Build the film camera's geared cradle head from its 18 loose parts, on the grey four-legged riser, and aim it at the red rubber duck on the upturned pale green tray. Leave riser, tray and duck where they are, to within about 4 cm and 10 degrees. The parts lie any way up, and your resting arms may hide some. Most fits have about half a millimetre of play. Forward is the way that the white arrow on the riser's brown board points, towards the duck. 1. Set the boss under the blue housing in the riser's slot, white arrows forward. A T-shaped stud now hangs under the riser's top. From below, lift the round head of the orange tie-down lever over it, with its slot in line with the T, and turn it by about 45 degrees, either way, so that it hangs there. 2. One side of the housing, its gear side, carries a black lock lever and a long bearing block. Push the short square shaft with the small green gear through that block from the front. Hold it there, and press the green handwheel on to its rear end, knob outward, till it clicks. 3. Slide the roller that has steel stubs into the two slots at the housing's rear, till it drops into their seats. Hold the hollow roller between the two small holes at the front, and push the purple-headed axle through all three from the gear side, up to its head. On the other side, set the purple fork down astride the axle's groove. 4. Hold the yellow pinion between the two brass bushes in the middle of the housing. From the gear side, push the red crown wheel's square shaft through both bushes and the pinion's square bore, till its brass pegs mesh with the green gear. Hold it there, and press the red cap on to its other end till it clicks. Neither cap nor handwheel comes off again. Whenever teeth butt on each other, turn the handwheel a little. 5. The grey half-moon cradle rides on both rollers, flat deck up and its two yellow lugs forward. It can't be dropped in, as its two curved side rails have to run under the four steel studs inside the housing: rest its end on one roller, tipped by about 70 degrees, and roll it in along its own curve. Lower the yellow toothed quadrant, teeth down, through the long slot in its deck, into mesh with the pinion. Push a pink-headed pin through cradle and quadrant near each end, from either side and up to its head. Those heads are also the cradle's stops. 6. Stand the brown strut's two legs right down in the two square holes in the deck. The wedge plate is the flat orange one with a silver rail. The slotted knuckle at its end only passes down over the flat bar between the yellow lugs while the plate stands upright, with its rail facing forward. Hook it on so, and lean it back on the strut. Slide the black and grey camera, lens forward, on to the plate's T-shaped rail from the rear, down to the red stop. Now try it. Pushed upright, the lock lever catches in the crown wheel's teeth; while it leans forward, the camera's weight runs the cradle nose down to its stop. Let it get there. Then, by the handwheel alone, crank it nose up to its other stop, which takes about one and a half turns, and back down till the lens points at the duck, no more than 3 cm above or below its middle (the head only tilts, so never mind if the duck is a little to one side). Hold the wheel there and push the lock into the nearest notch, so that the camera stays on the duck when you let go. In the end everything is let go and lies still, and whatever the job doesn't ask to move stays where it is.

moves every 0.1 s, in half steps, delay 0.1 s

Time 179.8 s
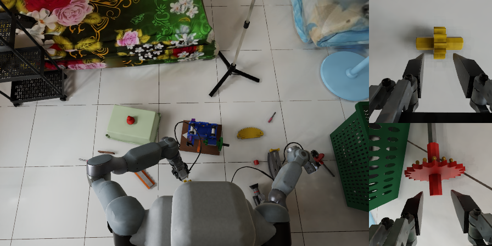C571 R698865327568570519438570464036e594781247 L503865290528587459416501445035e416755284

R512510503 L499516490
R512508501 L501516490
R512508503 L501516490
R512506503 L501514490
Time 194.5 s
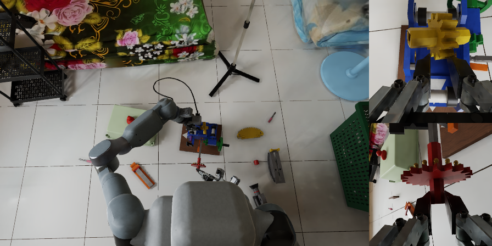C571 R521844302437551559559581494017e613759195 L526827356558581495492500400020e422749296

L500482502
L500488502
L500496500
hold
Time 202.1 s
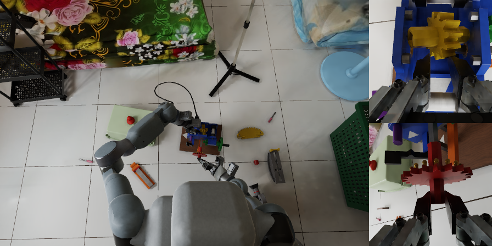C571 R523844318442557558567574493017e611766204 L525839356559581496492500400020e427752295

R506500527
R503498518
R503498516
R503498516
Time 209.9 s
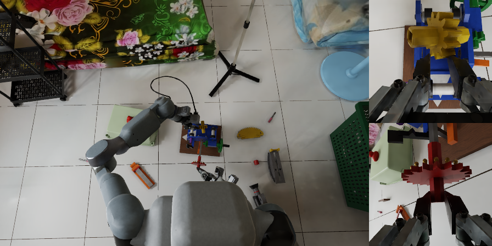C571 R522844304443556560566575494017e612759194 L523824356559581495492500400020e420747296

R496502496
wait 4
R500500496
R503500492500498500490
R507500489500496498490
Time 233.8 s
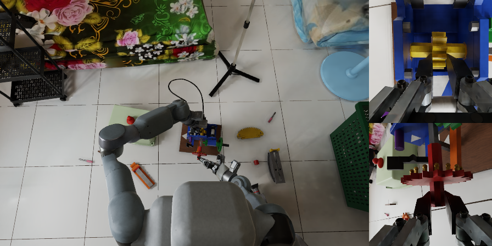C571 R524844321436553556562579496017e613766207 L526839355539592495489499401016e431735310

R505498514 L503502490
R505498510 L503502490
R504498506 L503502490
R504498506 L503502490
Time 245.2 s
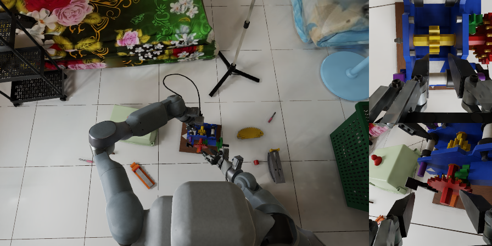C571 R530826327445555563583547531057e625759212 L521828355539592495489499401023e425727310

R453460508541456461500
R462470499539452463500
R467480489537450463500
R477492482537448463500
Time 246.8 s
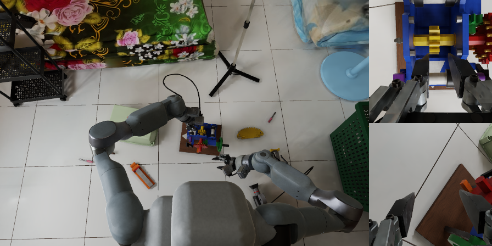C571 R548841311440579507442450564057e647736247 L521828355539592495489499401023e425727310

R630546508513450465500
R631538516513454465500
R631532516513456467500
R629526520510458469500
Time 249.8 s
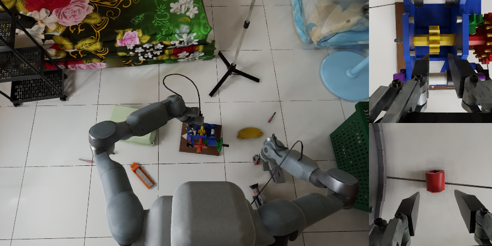C571 R612870320502600500402502480045e645730267 L521828355539592495489499401023e425727310

R502520500
R502514500
R502514500
R500516498
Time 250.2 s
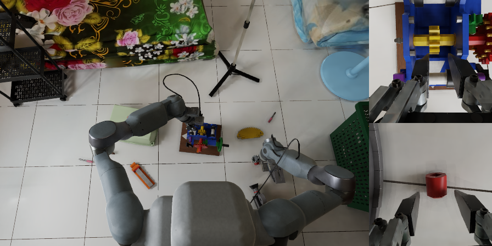C571 R613873320503600500402503480045e644729270 L521828355539592495489499401023e425727310

R500516496e492496519
R500514496e494492524
R504510502
R502504502500498500467
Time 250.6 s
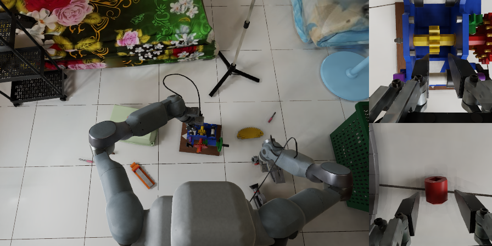C571 R613876320503600500402502480045e643729273 L521828355539592495489499401023e425727310

R500502502500500500467
R500500502500500500477
R500500502500500500487
R500500502502500500487
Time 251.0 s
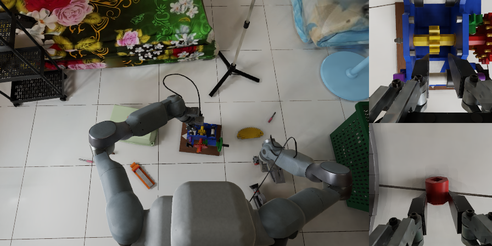C571 R613877320502600499402502479026e642730274 L521828355539592495489499401023e425727310

R500500502502500500487
hold
hold
hold
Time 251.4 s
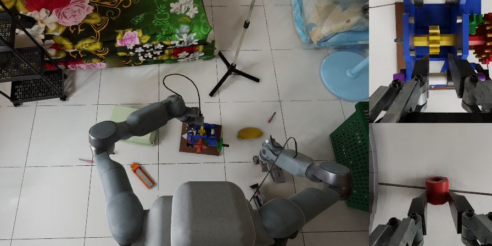C571 R613877320502600500402502479026e643729273 L521828355539592495489499401023e424727310

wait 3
R500484500 L496496498
R500466500 L492490495
R489446535498502502490 L487484485500492500520
R475436568498502504490 L486478475500488498520
R454436601501504508490e484476551 L493480455500476498513
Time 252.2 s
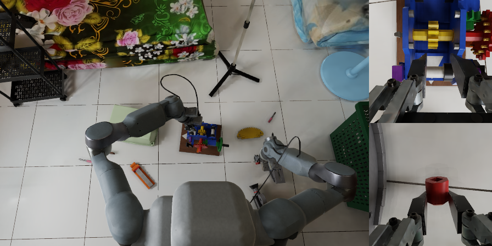C571 R612870322502600498402502480026e644726274 L518825354539592497493499400033e421726308

R440442604499508510490e473480566 L503484442502464498500e449514458
R436448601497508508490 L515488433500464496500e465462489
R432452599497508508490 L515492437500466496500
R424456596497508508490 L504500448504464502500
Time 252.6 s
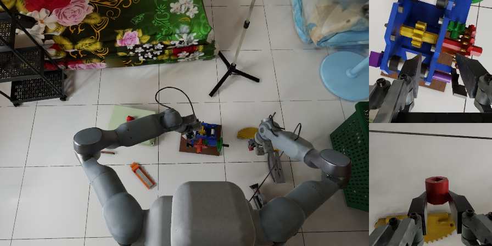C571 R599859340495600495401494486026e638723286 L519822345541591508521500402041e412725303

R426456595496508506490e430450603 L508504442504460502500e496488500
R427458591496508504490e420448600 L517504439504458500500
R429460593500508502490 L521504439502456498500
R425462588500508502490 L525508436502448496500e519566485
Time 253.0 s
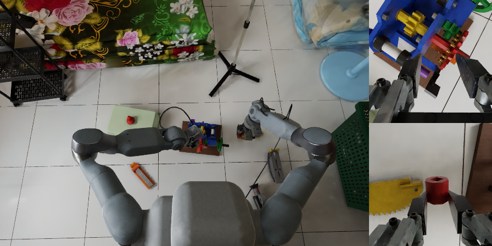C571 R581851357488599492401488493026e623716304 L520823337534591525552504415041e412725303

R419464582498508502490e394456578 L529508438504444496500e540564497
R417464584500508498490 L529512432504442498500
R421466582504508496490 L527516434504436498500
R414470576504508496490 L529520442502436496500
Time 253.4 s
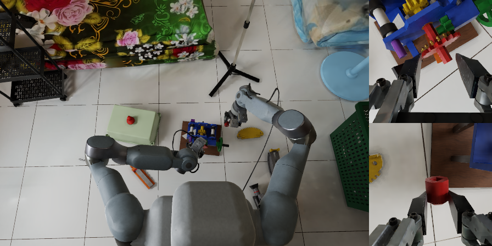C571 R560843374486599492401486501026e601709319 L524825327516588545588508453041e422742300

R406472569504510498490e407496531 L524524450502436496500
R401476560508508497490e426508518 L508528479504450498500
R394484550510510499490 L502532496502466500500
R403504505508508503490 L493534515502482502500
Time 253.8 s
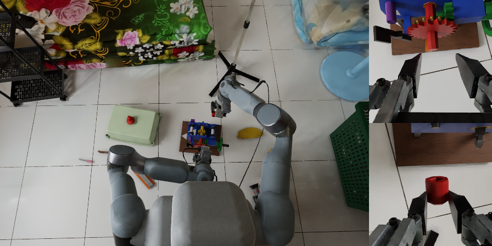C571 R543839385487599496401487507026e587708324 L527830321501587549599506486041e435755297

R430518470508504503490 L497530534e511486517
R469522459 L497524514
R482514469e514514495 L498510502
R497508488e514516495 L502502496
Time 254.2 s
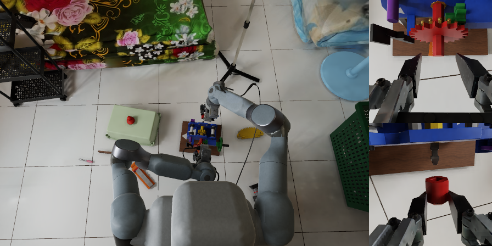C571 R531842381486599501401486509026e583710324 L526834325498586551599508491041e439752302

R495508490 L502502496
R494504496 L502502496e503486512
L502502496e503486512
L504498502
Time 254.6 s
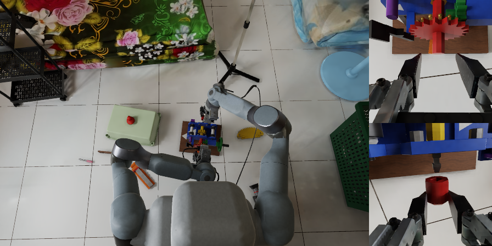C571 R531844380486599501401486509026e585711324 L526835324498587550599508491041e439752302

hold
hold
hold
hold
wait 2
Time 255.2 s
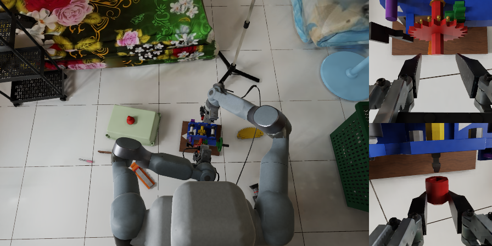C571 R531844380486599501401486509026e585711324 L526835325498586550599508491041e439751303

hold
L500510506500500500483
L499520512498500500483
L497526514498500500488
L497522512
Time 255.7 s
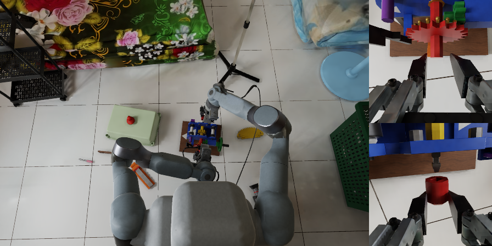C571 R531844380486599501401486509026e585711324 L527838327499587550599507490025e440751303

L495520510
L496516506e505492508
L498514504e507492509
L499510508
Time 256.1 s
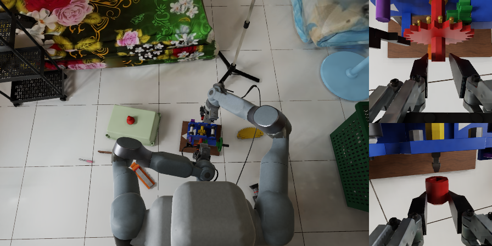C571 R531844380486599501401486509026e585711324 L526841328499587549599507491025e440751303

L497510508
L498510506
L500510504
L500508500500502500482
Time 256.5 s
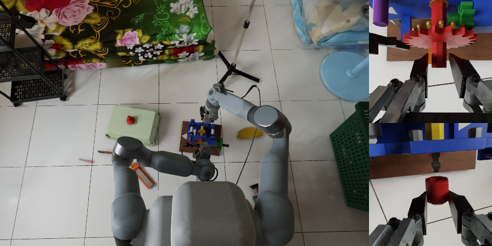C571 R531844380486599501401486509026e585711324 L526842330499587550599507491025e440750304

L500504498500502500482
L498502498500500502489
L498502498500500502491
L498502498500500500491
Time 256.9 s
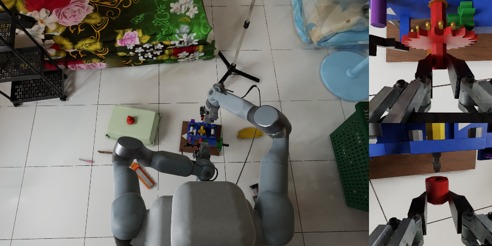C571 R531844380486599501401486509026e585711324 L526843330499587550599507490017e441750304

L498502498500500500490
hold
hold
hold
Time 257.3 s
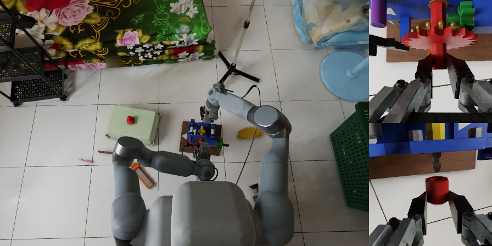C571 R531844380486599501401486509026e585711324 L526843330499586550599507490017e440750304

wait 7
L502500498497500486490
L502500500496502474490
L502498500496502470490
L504498500496500470490
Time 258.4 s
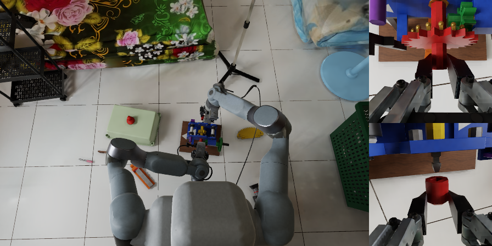C571 R531844380486599501401486509026e585711324 L526843330510587549599495490017e433749301

L504498500497500468490
L502498500497500468490
L502498500498500470490
L502498500498500470490
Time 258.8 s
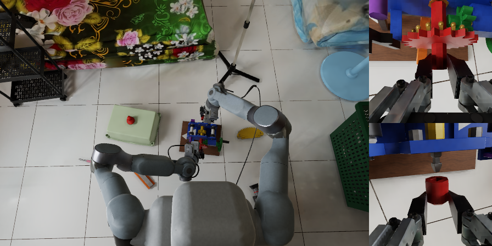C571 R531844380486599501401486509026e585711324 L526843330530584546595471490017e419748294

L502498500496500470490e450502452
L502498500497500468490e454504450
L502498502497500468490
L502498502496500470490
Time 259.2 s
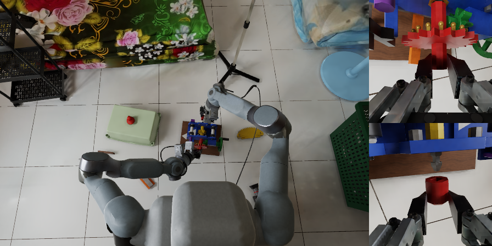C571 R531844380486599501401486509026e585711324 L526843330549575544586450491017e409747286

L502498502499500484490
L500500502
hold
L502498504
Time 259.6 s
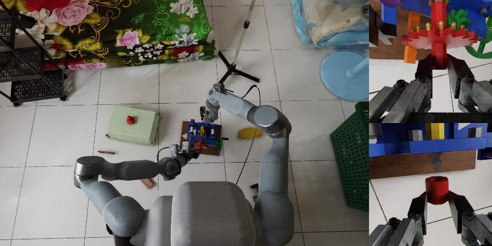C571 R531844380486599501401486509026e585711324 L526842329556571543580441492017e406747282

L502498504
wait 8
R498498494500500498490
R499498488
R497498488
R501500490
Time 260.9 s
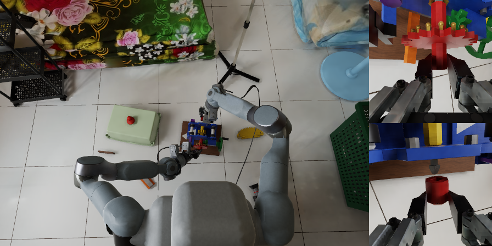C571 R530844378486599501401486509026e585711324 L526842329556571543580441492017e406747282

R504500494
R504500494e512510495
R504500494e514510495
R499502490
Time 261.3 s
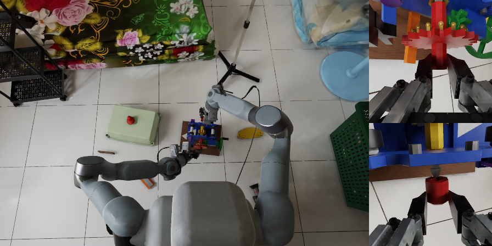C571 R530843378487599501401487509026e587711323 L526842329556571543580441492017e406747282

R499502486
R503502486
R501502488
R501500490
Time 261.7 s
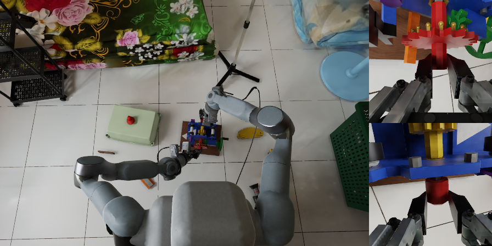C571 R530844375487599501401487509026e588711323 L526842329556571543581441492017e406747282

R501500492
R500500494e508508497
Re508508497
R498500496
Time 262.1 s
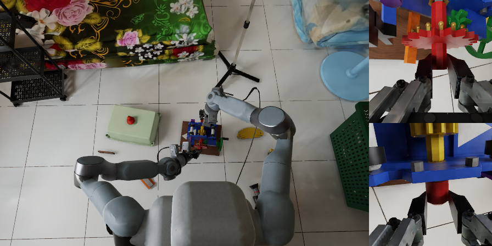C571 R530844375487599501401487509026e589712323 L526842329556571543581441492017e406747282

R500500496
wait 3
R500500494494506500490 L500500504
R499502492488510499490 L500498506
R498502496494496500490 L500498506
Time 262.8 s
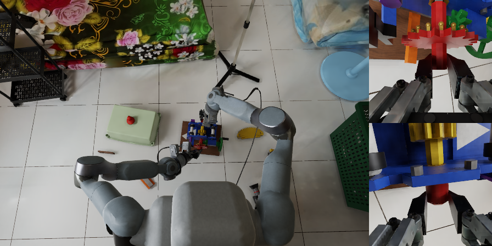C571 R530844374487599498402487512026e590712322 L526843329556571543581441492017e406747282

R496500496500484500490 L500498506
R496500494508488499490 L500498506
R497498492514494499490 L500498506
R499498488512504501490e533498493 L501498508
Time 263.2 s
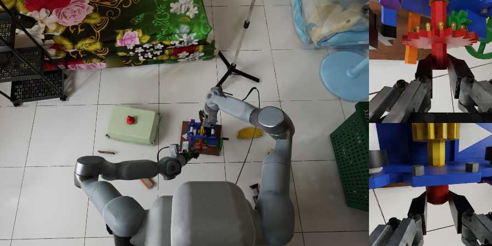C571 R530844374488599501401488506026e589712323 L526843330556571543581441492017e406747282

R499498486508512501490e531504490 L501498510
R499502484498514500490 L501498512
R499502482488512501490 L501498514
R499504486484502503490 L501498514
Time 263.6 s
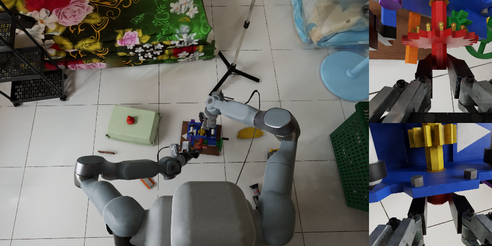C571 R530843372488599505402487515026e593712321 L526843330556571542580441492017e406747282

R497504484482492503490 L501498514
R493504483490486501490 L499498514
R493504487498484500490 L499498514
R493502487508488499490 L499498514
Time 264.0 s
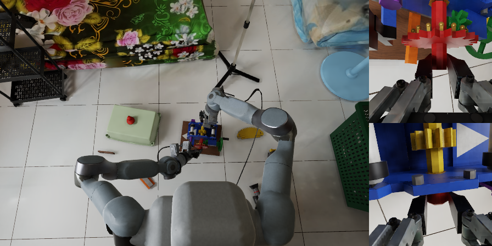C571 R530843372487599498401487509026e592713322 L527843330556571542580441492017e406747283

R495500488514496499490 L499498514
R495500486510506501490e529504490 L499498514
R497500486504512500490e523512490 L499498514
R495502486492512501490 L499498514
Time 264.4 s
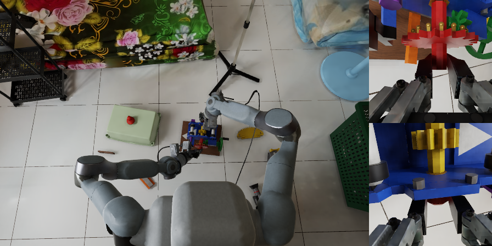C571 R530843372488599507401488509026e595713321 L527843330556571542580441492017e407747283

R497504484484510503490 L499498514
R495504486482498503490 L497498514
R493504485482488503490 L497498514
R492504493494484502490 L497498508
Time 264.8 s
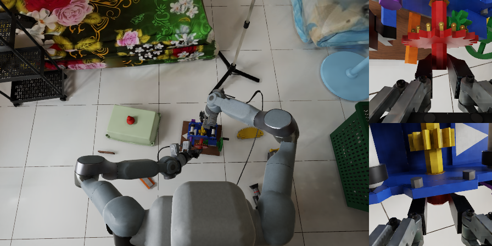C571 R530843372487599499402487513026e594715321 L527843330556571542580441492017e407747283

R494504502504484500490 L496498502
R494502498504490500490 L496498502
R496500502508500499490 L496500496
R495498508514504499490 L495500490
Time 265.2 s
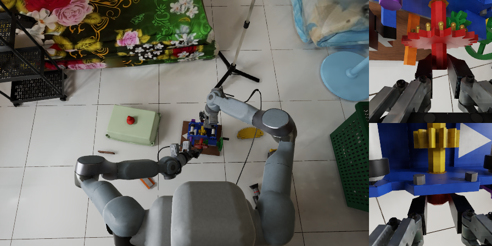C571 R530844372488599500401488505026e593715321 L527842330556571543580441492017e407747283

R497498508510510501490 L495500492
R498496506504516502490 L497500492
R498498504494514502490 L497502490
R498500504486508503490 L497502490
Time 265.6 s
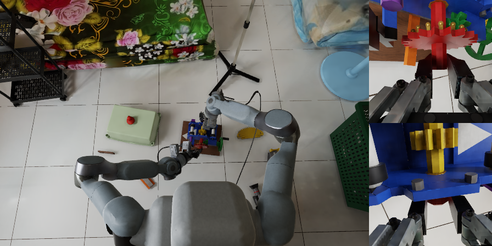C571 R530844372488599504402487512025e594715321 L526842330556570544580441491017e406747282

R496500506486496501490 L499502492
R495500508490488501490 L499502492
R496500506502494500490e502508498 L499502492
R496498506514500501490e523500494 L498502494
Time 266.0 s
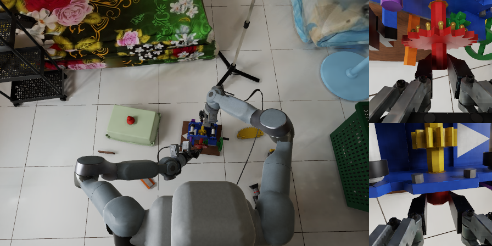C571 R530844372488599496401488510026e591716321 L526842330556570544580441491017e406747282

R496496504510502501490 L499502492
R496498504 L498502494
R496498504 L498502494
R496498504 L499502492
